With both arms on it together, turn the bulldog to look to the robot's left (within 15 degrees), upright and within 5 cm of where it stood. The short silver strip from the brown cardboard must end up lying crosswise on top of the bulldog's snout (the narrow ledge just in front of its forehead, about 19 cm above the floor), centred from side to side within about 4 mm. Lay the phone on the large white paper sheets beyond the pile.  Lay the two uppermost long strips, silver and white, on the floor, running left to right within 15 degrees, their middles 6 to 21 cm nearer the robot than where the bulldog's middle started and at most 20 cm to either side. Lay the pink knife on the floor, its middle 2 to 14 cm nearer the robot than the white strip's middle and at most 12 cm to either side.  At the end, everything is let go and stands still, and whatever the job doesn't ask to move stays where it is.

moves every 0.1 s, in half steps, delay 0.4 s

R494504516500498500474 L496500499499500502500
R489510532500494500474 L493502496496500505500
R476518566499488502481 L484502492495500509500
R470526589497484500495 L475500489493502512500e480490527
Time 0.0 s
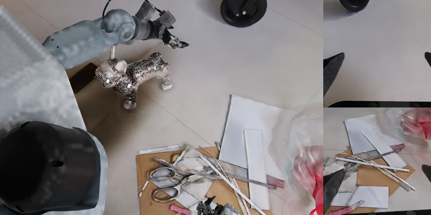C556 R551722325545557569583501445102e467632215 L522724484568558544553503415101e396679399

R462530614498480499500 L471500488490502515500e441454599
R457534626499478502500 L468502489492502519500
R456536630499478502500 L467502483495506522500
R458534632500478500500 L470504477493506520500
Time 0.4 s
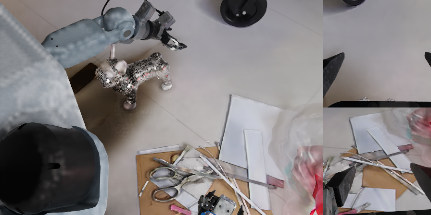C556 R547726336540558571587500451076e471638219 L519725482564564541553501415101e393676405

R455536632499478502500 L472504477492504519500e483414598
R458536632499478502500 L470502483493504520500e494412589
R457534633497476500500 L469502487493506520500
R456536630497476500500 L469502484492506519500
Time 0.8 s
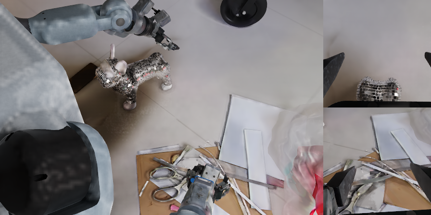C556 R538733361529560575594499465076e480653229 L511726479556575535553500415101e383663426

R459534630499478502500 L467502486492504519500
R459538627497478500500 L467502486492502519500
R458538629497478500500 L467502486492502519500
R458538629497478500500 L466502487492504519500e524420546
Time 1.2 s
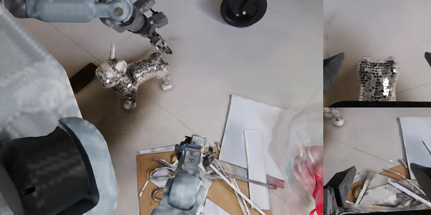C556 R529741387516562577598499481076e487667247 L505728475545585527551501414101e382648441

R459540627497478500500 L465502489492504519500e529418543
R460540626497478500500 L464502496492502519500
R463538615496480499500 L463504495492502519500
R468534604496482499500 L463504495492502519500
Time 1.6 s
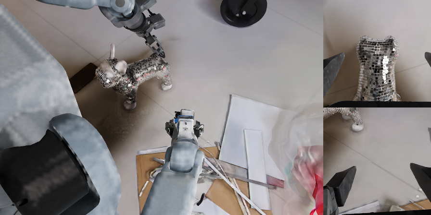C556 R520748413503563578600500496076e493676269 L498729470534592519550500413101e386634450

R478526573497486500500 L464504490492502519500e548420524
R489520548497492500500e528488560 L465504492492502519500e556418521
R497514519e527488527 L467502496493502518500
R498506506 L469502500494502516500
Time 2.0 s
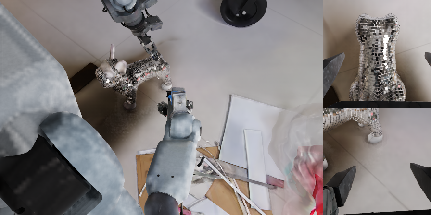C556 R511755436492564576599500511076e498679292 L491730468521597511549499413101e392619456

L477502499495502512500e543450505
R501504498 L485500503498502509500e537458502
L492500506
Re511496499 L498500506
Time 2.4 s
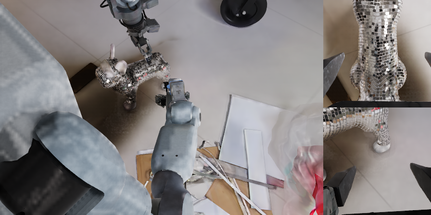C556 R509756443489565575599501514076e501678301 L484731464510599504548499412101e401607459

Re511496499
hold
hold
hold
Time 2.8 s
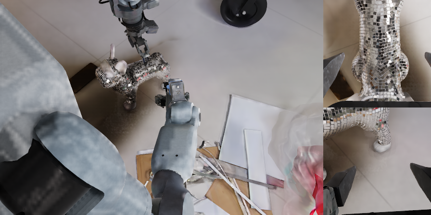C556 R509757443489565575599501514076e502678301 L482732464506600503547500412101e405601460

R499506510 L502506501
R499512517 L503516503
R497524534 L502534504500498500500e534496497
R496534546 L501548506e545500496
R495542550 L495558512502498504500
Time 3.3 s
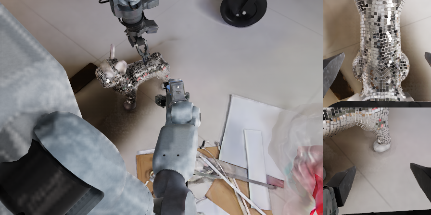C556 R510758443489565575599500514076e503677303 L483732465506600503548500412101e407601459

R497546550e502478582 L497566513
R499540538e505476572 L493572502
R503534528 L493568502e539528488
R502524517 L495556503e539518488
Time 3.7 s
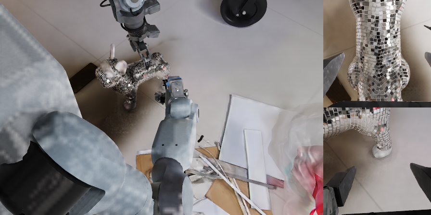C556 R508763452489564576599501514076e501676313 L484739466506600503549499413101e413603459

R501516511 L491546505
R505510504 L491532505
R503506500 L494522501
L498510499500498500460e517496496
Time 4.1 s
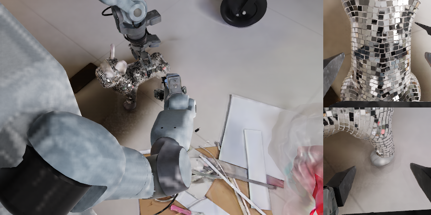C556 R507769459489565575599501514076e501672325 L485752465506600503549499413101e419609457

L498506499500498500460e513492497
L496500502500502500460
L497500500500502500460
L497500500500500500460
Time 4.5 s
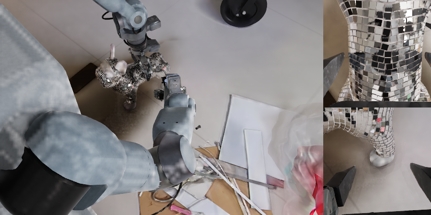C556 R508770459489565575599501514076e503670328 L484757466506600503550500413092e422611456

hold
hold
L498500496
L499500492500504500490
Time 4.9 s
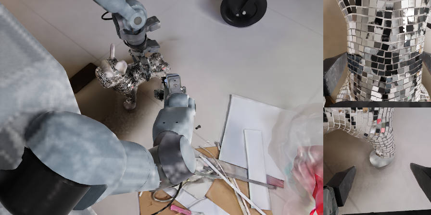C556 R508770459489565575599501514076e503670328 L484757466506600503549500413092e423610455

L503500481500508500490
L503500474500510500490e524484496
L505500465500512500490e529482493
Re513494500 L503502459499516502490
Re514494502 L502502460499516502490
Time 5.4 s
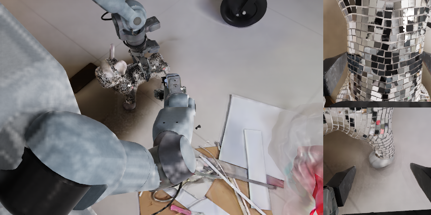C556 R508770459489565575599501514076e503670328 L484757465506600503548500412092e424609455

R503502497 L503500466500512500490
L502500473500508500490
L504500480499506502490e524488494
R501500498500500500460 L505500488e522488492
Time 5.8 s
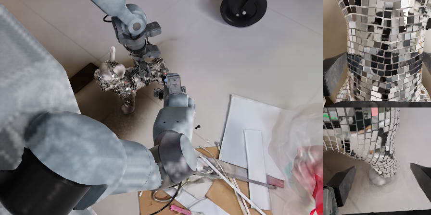C556 R508770459489565575599501514076e504670329 L484757459506600503540500408092e427607455

R500500500500500500460 L502500491
R503498503501502498460 L499500494
R512498502501502498460 L495502491
R512498502501502498460 L495502491
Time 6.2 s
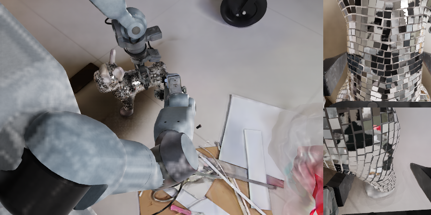C556 R507770459488565575599501515067e504669329 L485757456506600503536501407092e429606454

R512498502501502498460 L496502489
R512498502 L496502489
R512498502 L495502491
R512498502 L495502491
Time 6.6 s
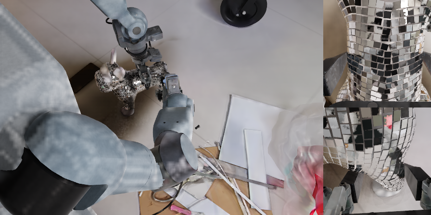C556 R506770459488565575599501515053e504670328 L485756457507600504536501407092e430605454

R512498502 L495502491
R512498502 L495502491
R512498502 L495502491
R512498502 L495502491
R512498502 L495502491
R512498502 L495502491
R512498502 L495502491
R512498502 L495502491
R512498502 L495502491
R512498502 L495502491
R512498502 L495502491
R512498502 L495502491
R512498502 L496502492
R511496499 L497500495497504500490
R511496493500506500490 L494500498497510500490
R509494489500508500490 L493498499499514502490
R506492484500510500490 L493498499499522502490e522482492
R505492478503512500490 L493496502500530503490e529480490
R504492477503514500490 L493498502500534503490
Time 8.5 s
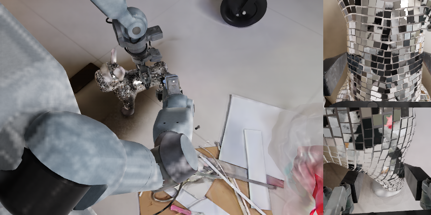C556 R506770458489565575599500514053e504670327 L486756457507600503533500406092e431605453

R499494476502514501490e509508461 L493500502500532503490
R496494476502514501490e510506464 L490500502500532503490
R494494476501512498490 L490500502502534501490
R489494475500514500490 L487500503502534501490
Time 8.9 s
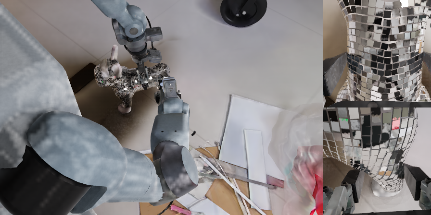C556 R506770454495565576600500507051e505673320 L485756456507600501514500401092e434602452

R488496474500514500490 L487500503500532503490
R485496477502514501490 L489500504500532503490
R484496479502514501490 L491500505502534501490
R483494480502514501490 L492500506500534500490
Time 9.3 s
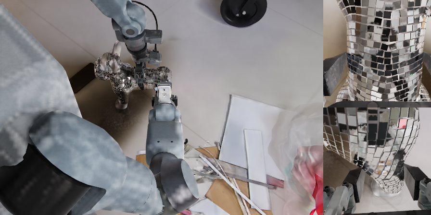C556 R504770448502565576600500497049e504675313 L485756456507600499490500400092e437600451

R481494482502514501490 L491498508500534500490
R477494484502514501490e489506485 L489498509502534501490
R476496485502514501490e488506490 L488500508503532503490
R472496487501512498490 L487500510502532501490e500498500
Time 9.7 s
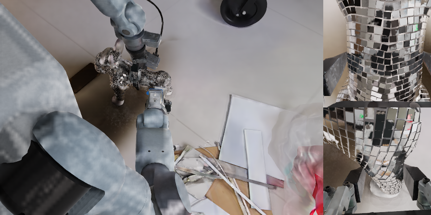C556 R500770443509565575599500488047e500678307 L484756455507600497467499406092e440599450

R469496487501514498490 L487500510502534501490e495500503
R466498490500514500490 L485500508502532501490
R469498490500512500490 L489502509502532501490
R471498494502510501490e485504503 L490502512502528501490
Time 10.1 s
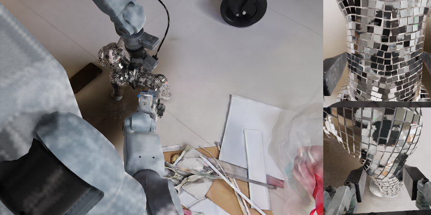C556 R495770440517565574598500478045e495679304 L483756455506600496445500417092e442598449

R477496496503510500490e491502505 L491500514503524500490
R484496500 L491500514503516500490e492502504
R490498502 L494502513503508500490e489504507
L497502510
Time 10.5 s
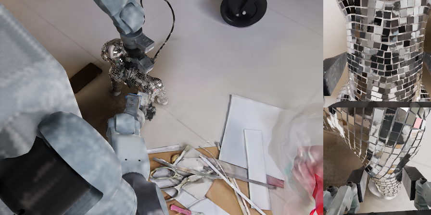C556 R489770437523565572595500469043e490681303 L480756455504600494428499431092e442598449

L498502509
L498502509
Re510498506 L498502509
Re510498506 L498502509
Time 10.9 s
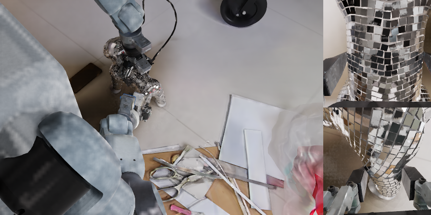C556 R487770437525565572595500467042e489681304 L480756456504600494423499436092e442598449

L498500509
L498500509
L498500509
L498500509
L498500509
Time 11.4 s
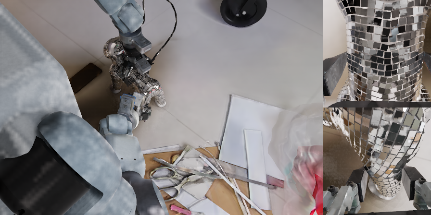C556 R486770437525565572594500467042e490681304 L480756456504600494422499437092e442598449

L498500509
L498500509
L498500509
L498500509
L498500509
R500500500500502500531 L501500506502500501514
R500500500500502500531 L502498501502500501510
R498500499499500502526 L502498501500500500509
R493502499499500502509 L506498490
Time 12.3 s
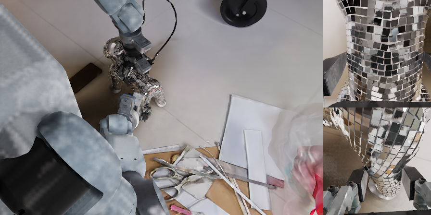C556 R486770437525565572595500467042e490681304 L480756456504600494423500437092e442598449

R495496491 L506488490
R491490482 L506476490
R485474464e522498464 L505452491
R480462452e527496449 L504434493
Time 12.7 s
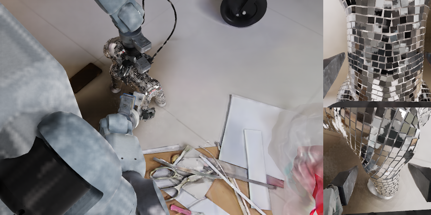C556 R487769438525564572594500467071e490681304 L479756457503600496423500436100e442597449

R472452443 L500420484e464432512
R469444437500496503500 L495414478e456428512
R489452429497492503500 L480424449497496497500
R512458427496488502500 L467436431497494497500
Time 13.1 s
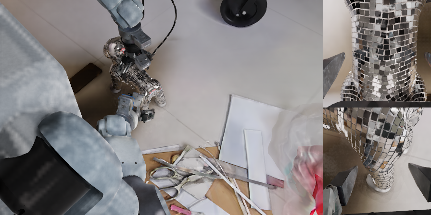C556 R486765431527564572594499465072e493680298 L479748458504600495423500436100e439590450

R548474423492482501460 L440454403494492501500
R568482424490476499460 L424466395497490500500
R595486423488476498463 L422484401496486499500e429490519
R601488423488474498482e580428432 L424498410494480501500e430510522
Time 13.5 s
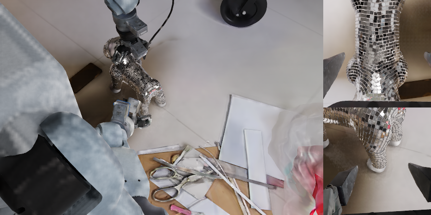C556 R486755418523566572595499470072e501676284 L474734452504600497425501434100e430578452

R604490423488474498493e571424437 L443522440496468499500
R606494419487474497500 L452540457496462499500
R608494421487474497500 L454556480496456499500
R608494421487474497500 L458562488496452499500
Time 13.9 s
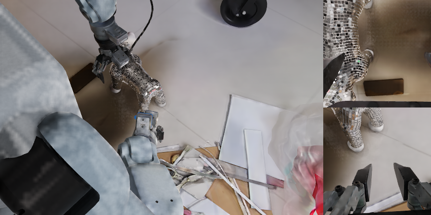C556 R501754401509572569599498488027e518664269 L459730438505600498434501425100e419575455

R608500418486474498500 L461566496497450500500
R610502415485474496500 L463566498498452499500
R613502415485476496500e522450480 L466562503498454496500
R612502413484476497500e517460486 L464558506498452493500
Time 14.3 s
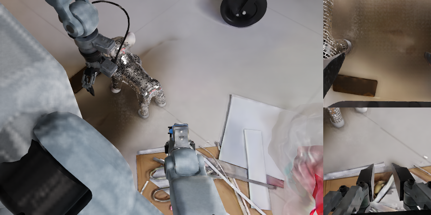C556 R521752386496577563600498508025e530649260 L448740434505600498460501408100e409584458

R613502415487478497500 L465546520503454487500
R615504416490480497500 L460536529507456482500
R604520407490488497500 L459522539508458478500
R596532401491492498500 L459516546509460474500
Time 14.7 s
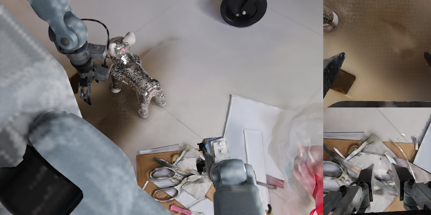C556 R540752369484583553596499529025e537637256 L440753436507600501494501400100e399596460

R578540404493496499500 L459512552513460472500e407526480
R570542410 L455512551513460472500e418530476
R545532436e490516499 L459512549512460473500
R528526453e490516499 L458512553512460473500
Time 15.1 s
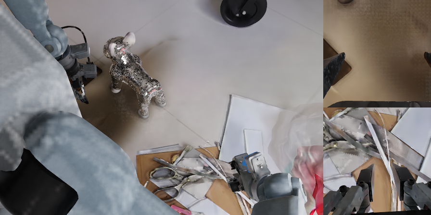C556 R559754353479586547591500541025e539633256 L432758445521597511525506403100e384603458

R511512481 L459512555513460472500
R505506491 L455514554512460473500
R500504497 L460514548512464476500
R500504497 L466510544511468478500e473540480
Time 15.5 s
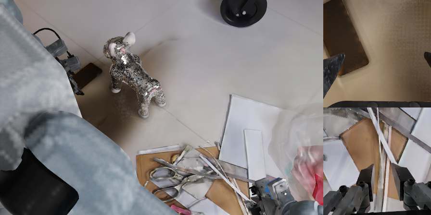C556 R570760340480587546591500541025e539634256 L423760456534589529553507415100e371609454

L480508527506478484500e470532480
L485504521506484490500
L501500511504492493500
L507502501
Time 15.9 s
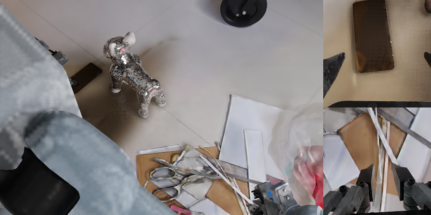C556 R571760339480587546591500540025e538635256 L414762467539580545574502432100e367615452

L510498501
L511498499
L511498499
L511498499
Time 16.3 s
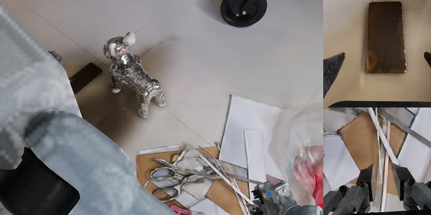C556 R571760339480587545591500540025e538635256 L410763470539577550578501438100e364618450

L508498499
L504498498
hold
hold
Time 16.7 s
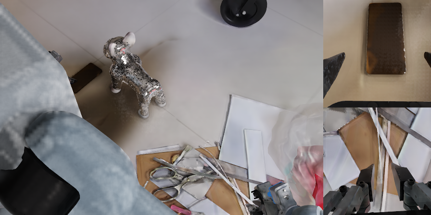C556 R570760339480587545591500540025e538635256 L411763470539577550578501438100e365618450

hold
hold
R496506505 L503510503
R494514508 L506520505
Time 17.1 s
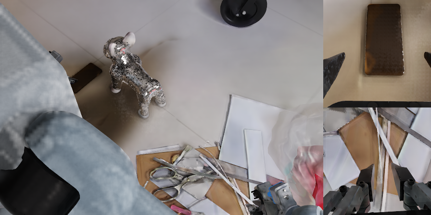C556 R570760339480587545592500540025e538635256 L412763469540577550578500438100e365619450

R490528515 L512538510
R487538518 L513550516502502501500e506546487
R483544520500498500500 L516554521e503550481
R483546520 L509554526
R490538515 L512542523
R494528510 L509530520
